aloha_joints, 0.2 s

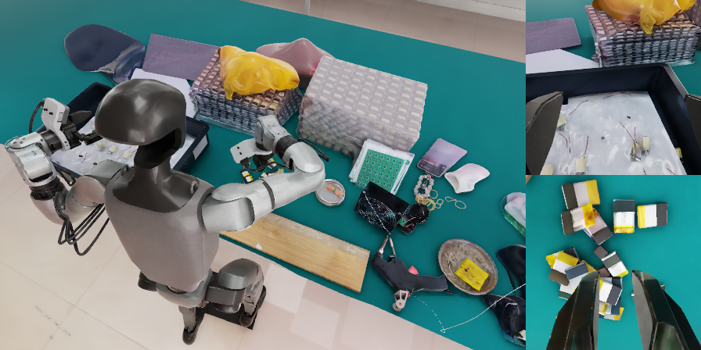R joints -80 -56 69 -2 1 9 78, 273 -104 75, -7 13 -99, 79 61 3, 20. L joints 6 44 97 -47 -35 86 -81, 157 283 260, 91 -32 -26, -33 -94 1, 82. Camera -222 -275 823, 52 17 -84, 31 -95 0
[0.109, 0.777, 1.701, -0.819, -0.603, 1.501, -1.422, 1.00, -1.388, -0.978, 1.197, -0.035, 0.014, 0.158, 1.353, 0.24]

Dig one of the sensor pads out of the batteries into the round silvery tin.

[0.109, 0.777, 1.701, -0.819, -0.603, 1.501, -1.422, 1.00, -1.395, -0.932, 1.279, 0.090, -0.125, -0.240, 1.332, 0.23]
